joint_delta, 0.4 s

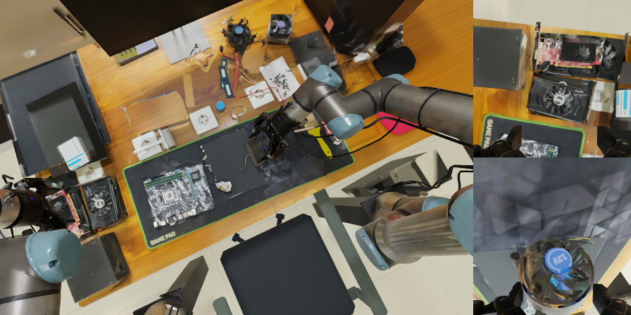R joints 92 -75 126 -126 -45 -90, 391 -84 79, -21 70 -68, -96 -3 26, 81. L joints 77 -98 113 -104 -90 71, 436 459 237, 0 0 -100, 99 12 0, 88. Camera 269 46 895, 15 -7 -99, -42 -91 0

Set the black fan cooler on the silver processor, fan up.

R579465454499429523460
